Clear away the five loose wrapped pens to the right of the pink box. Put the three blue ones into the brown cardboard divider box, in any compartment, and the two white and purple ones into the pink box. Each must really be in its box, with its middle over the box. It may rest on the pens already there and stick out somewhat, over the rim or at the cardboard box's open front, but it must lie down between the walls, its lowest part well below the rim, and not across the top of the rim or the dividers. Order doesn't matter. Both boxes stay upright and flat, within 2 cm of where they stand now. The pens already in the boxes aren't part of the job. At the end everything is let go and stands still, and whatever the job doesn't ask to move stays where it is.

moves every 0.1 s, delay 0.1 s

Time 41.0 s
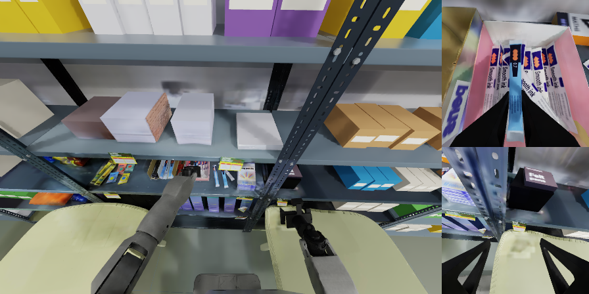C547 R589679319508561579599484502090e580639168 L458699391500575566600500501021e431639251 E500547

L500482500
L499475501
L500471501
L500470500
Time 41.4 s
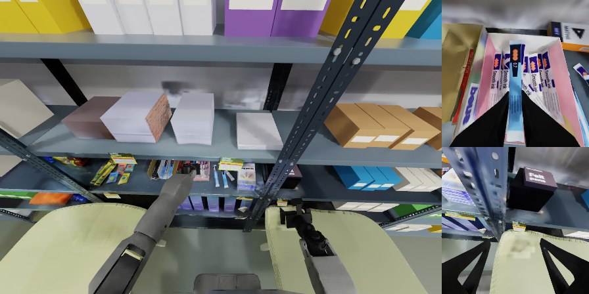C547 R589679319508561579599484502090e580639168 L458692391500575566600499500020e430638251 E500547

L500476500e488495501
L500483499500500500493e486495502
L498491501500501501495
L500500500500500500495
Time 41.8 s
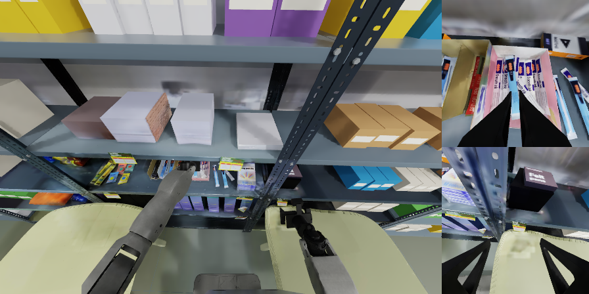C547 R589679319508561579599484502090e580639168 L458683391501575566600499500011e427637251 E500547

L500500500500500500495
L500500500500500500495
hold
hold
